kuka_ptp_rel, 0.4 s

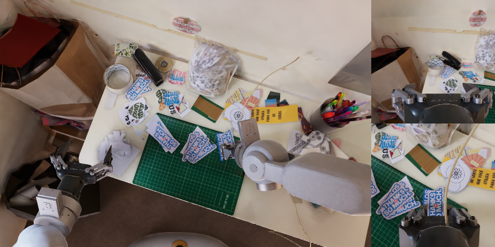R joints 24 50 -100 104 131 -15 36, 460 -143 16, 29 15 -94, 25 -97 -7, 36. L joints 94 -36 -23 -139 -65 29 -42, 428 217 177, 83 -12 -55, -14 -99 1, 102. Camera 267 -24 1103, 22 1 -97, 3 -100 0

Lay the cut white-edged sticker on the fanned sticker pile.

R: PTP_REL {A1 1.40, A2 6.29, A3 3.84, A4 2.76, A5 9.68, A6 3.89, A7 11.11}
R: GRIP(25.4)
